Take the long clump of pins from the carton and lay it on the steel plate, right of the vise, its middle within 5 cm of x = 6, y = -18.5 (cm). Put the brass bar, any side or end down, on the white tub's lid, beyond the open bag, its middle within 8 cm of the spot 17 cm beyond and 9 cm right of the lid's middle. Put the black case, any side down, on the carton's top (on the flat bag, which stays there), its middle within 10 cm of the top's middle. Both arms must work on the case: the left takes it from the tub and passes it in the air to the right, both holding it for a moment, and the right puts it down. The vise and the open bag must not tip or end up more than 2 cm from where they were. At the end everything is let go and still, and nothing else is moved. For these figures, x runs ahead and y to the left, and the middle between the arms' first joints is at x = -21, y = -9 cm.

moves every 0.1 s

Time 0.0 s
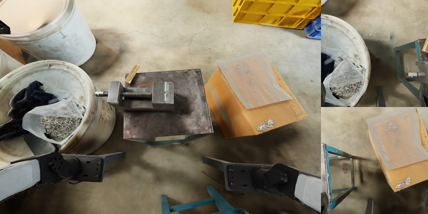C572 R592538295502587549600501496098 L414542302503590543600499495098

R503507498499502501500 L504503502499501500500
R506514497498505501500 L508506503498502501500
R513529494495510503495 L515512507496503501495
R519537491495515504495 L522518510494505501495
R527550488494521505493 L529524514492506502491
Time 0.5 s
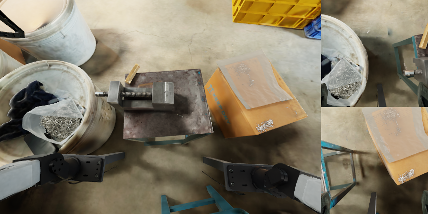C572 R595550293502591541599504486093 L420546303505592538599500488093

R531558488493524505495 L533528516491506503493
R535563488492527505493 L539532519490507503489
R537565490492529504495 L542534521490507504492
R538567490492529504493 L544536522491507504489
R539571491491530504495 L545536523492508503492
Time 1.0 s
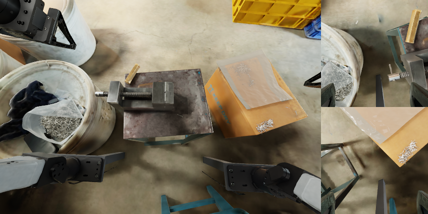C572 R606575286504596527590508456084 L436558309505597524597501474078

R540572490491530505492 L545535523494508503488
R541572490491530504494 L546535524495508502492
R540572490491529503492 L545536523496507501488
R539573490491527503495 L543537523497507500492
R535575491492524502493 L538541520497505501493
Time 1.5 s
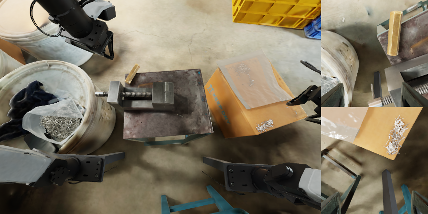C572 R621609279500600507564505423071 L455577317504599510591501459059

R533576491493522501500 L536545518496505501500
R528576492495517500500 L530546514495503501500
R525575493497513499500 L524545511495502501500
R521566495498509498500 L517537508494500501500
R517558497499506497500 L513532505494499502500
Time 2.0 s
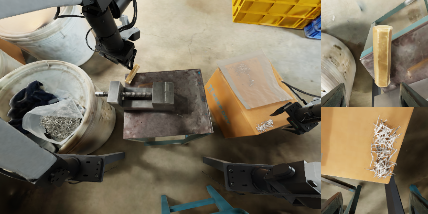C572 R629637276497600500549502413068 L464595320501600502589500454057

R514542499500503496500 L509524503495499502500
R511530499500502497500 L508516502496499501500
R509516499500502497500 L506506502
R505509497 L505501501
R503505496 L504499500
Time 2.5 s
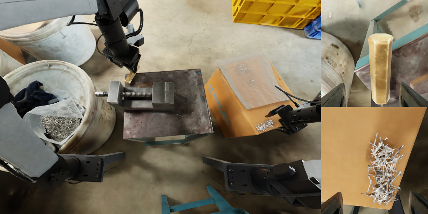C572 R633649277500600503547502412068 L466602321499600498589500455057

R500504494 L504500499
R498504492497501501500 L504500499
R498504491496501502500 L504500500
R497504491496501502500 L504500499
R497504491496501502500 L503500499
R497504491496501502500 L503500499
R497504491496501502500 L503500499
R497504491496501502500 L503500499
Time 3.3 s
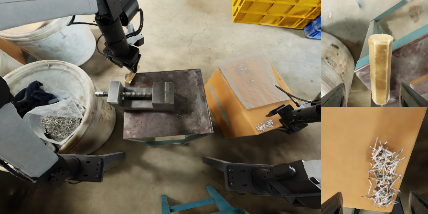C572 R634649277502600503547502412068 L466602321499600498589500455057

R497504492496501502500 L503500499
R497502494497500502500 L503500499
R498501497 L502500498
L501501497
L500500497
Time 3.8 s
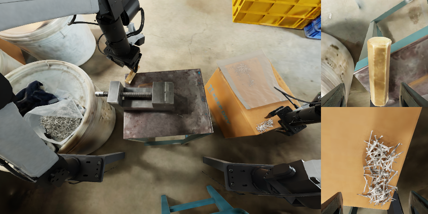C572 R633650276500600501547501412068 L466602322499600499589500455057

L500500497
L501500497
L500501497
L501500497
L500501497
L500501497
L500501497
L500501497
L500501497
R501502498 L501503496
R501504496 L501505496499499500500
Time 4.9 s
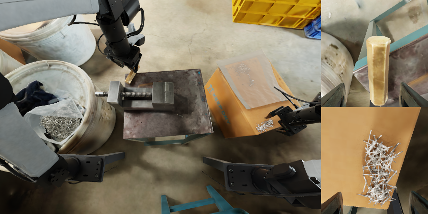C572 R633650275500600500547500412068 L467602322499600498589500455057

R501505495 L502507495499498500500
R500506495501498499500 L501510495
R500507495501497499500 L501512494499497500500
R499508493501497499500 L500512495
R498509494 L501512496
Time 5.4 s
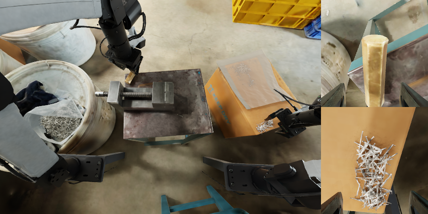C572 R634652274500600500547500412068 L467604320499600497590500457057

R498510496 L500512498
R498508499 L500512498
R498509500 L499513498
R498509500 L499514498
R498508500 L499513498
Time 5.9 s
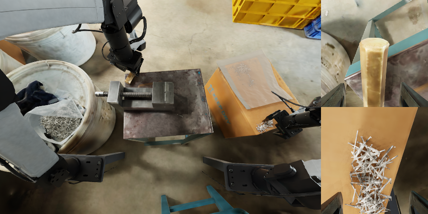C572 R633655273500600500547500412068 L467607320499600498591499458057

R499508500 L499513498
R499508501 L499513498
R500508501 L499512498
R500509501 L499510498
R501508502 L499508498
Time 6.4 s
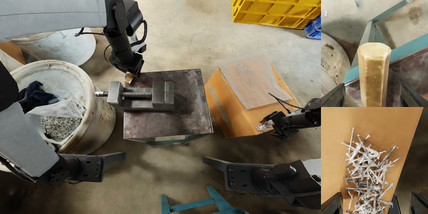C572 R632658272499600499547500412068 L468609320500600498591499458057

R502507503 L499506497
R502507503 L499506497
R500500500500500500500 L500500500500500500500
R500500500
hold
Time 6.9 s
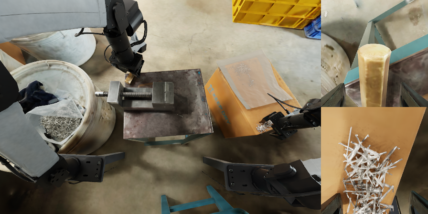C572 R632659272499600499547500412068 L468610321500600498591499458057

hold
L499502499
L499503498
L499504497
L498506496499500501500
L498506496
L498505496
L498505496
L498505497
L497505497
L497505497
L498504497
L498504497
L497504497
L497504497
L498504497
L498504497
L497504497
L497504497
L497504497
L498504497
L498504497
L498504497
L498504497
L497504497
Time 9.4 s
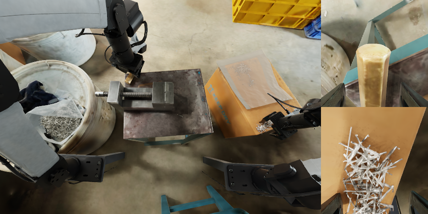C572 R632659272498600499547500412068 L468610320499600498591499458057

L498504497
L499503499
hold
hold
hold
R500500500500500500460 L499501501501500500460
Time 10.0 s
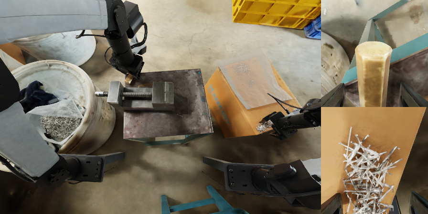C572 R632659272498600500547501412059 L467611320499600497591500458048

R500500500500500500460 L499500500501500500460
R502500496498500498460 L499500500501500500462
R501501497498500499460 L499500500500500500475
R501501497498500499460 L499500500500500500475
R501500497498500499460 L499500500500500501475
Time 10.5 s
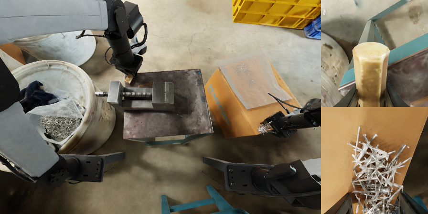C572 R632659272498600500547501412048 L468611320500600497591499458026

R501500498
R501500498
R501500498
R501500498
R501500498
R501500498
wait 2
R500493499 L499492501
R498486499 L499484501
R496471499 L499467502
R494456499 L499450503501499499490
R490437504 L485436509503493499490
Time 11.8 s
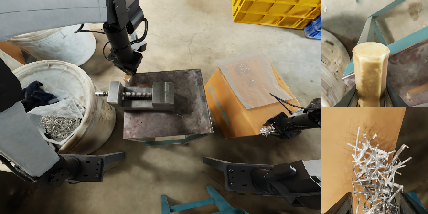C572 R632653270500600497547497412048 L468606320498600495591500458026

R486426509503500500490 L468429511503488499490
R472422510503499502490 L442444510502479499490
R460424508501499504490 L422458511503472499490
R446431507499499506490 L414474510503468499490
R437436507499499507490 L415485508503468499490
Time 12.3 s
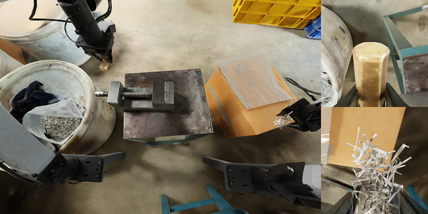C572 R623624276505600501551498414048 L444596326499600493599500488026

R431442507498500507490 L420491509504469499490
R428446507498501507490 L423492512506469500490
R427449509499502506490 L423491516508469500490
R428450512500503505490 L422494518509469501490
R427453514501503504490 L421498519509469501490
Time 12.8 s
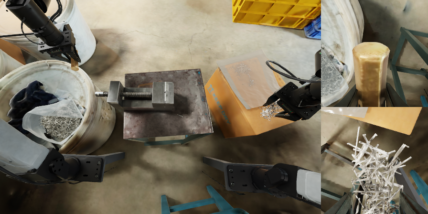C572 R596606283503600500558498418048 L411599328502600494595500531026

R426457513501504504490 L420500522510469502490
R424464512502505504490 L419499525513469503490
R424469511504505505490 L418497525514469504490
R423475512506506506490 L418500525515469504490
R422480514507506507490 L417503525514469505490
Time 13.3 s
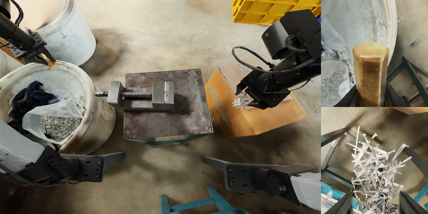C572 R566597289502600505562502422048 L380606334500600502574499568026

R421486516507505508490 L426520521511473504490
R420489518507505509490 L435534519509477503490
R421490520506504509490 L455549513505485502490
R422489521505504509490 L469557510503491501490
R441503517502504507490 L478551510502496501490
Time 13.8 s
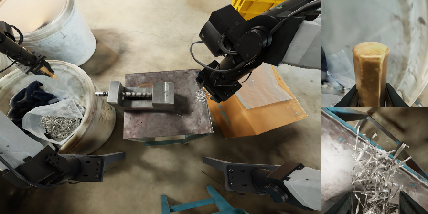C572 R535596295497599510564510423048 L361630334501600500555499584026

R460518510499504504490 L482543511502498501490
R480523503495504501490 L482527513503499502490
R489520502494503500490 L483514515504500502490
R491512502495502501490 L483503514504500502490
R490506503496501501490 L484499513503500502490
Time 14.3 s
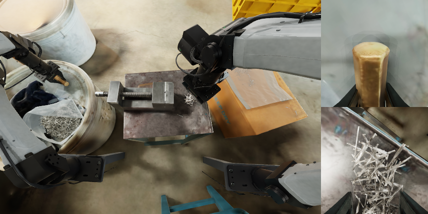C572 R531608296502600503561501421048 L360647335503600497554501584026

R490503503497501502490 L487498509503500502490
R491503501497500502490 L490499505
R492500499498500503490 L491497502
R492496500499500503490 L491497502
R492493500500500503490 L491497502
